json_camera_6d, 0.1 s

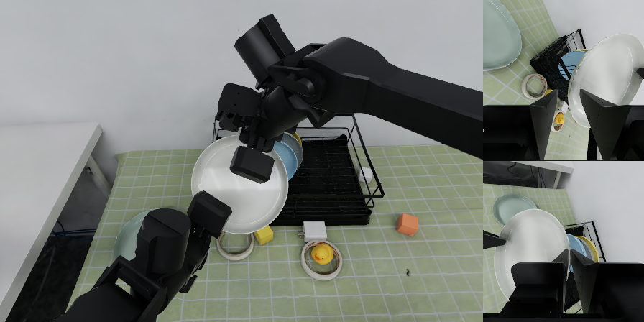R 13 -44 534, -35 21 91, 28 -91 31, 3. L -56 120 542, 33 -27 91, 42 -82 -39, 35. Camera 663, -4 -67 -74
{"right": {"position": [0.013, -0.044, 0.534], "rotation": [-0.896, -0.361, -0.257, 0.276, -0.909, 0.313], "gripper": 0.003}, "left": {"position": [-0.056, 0.120, 0.542], "rotation": [-0.848, -0.505, 0.158, 0.416, -0.821, -0.390], "gripper": 0.035}}

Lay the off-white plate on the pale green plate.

{"right": {"position": [0.013, -0.044, 0.534], "rotation": [-0.897, -0.361, -0.256, 0.276, -0.908, 0.314], "gripper": 0.000}, "left": {"position": [-0.056, 0.120, 0.542], "rotation": [-0.848, -0.506, 0.157, 0.417, -0.820, -0.391], "gripper": 0.034}}
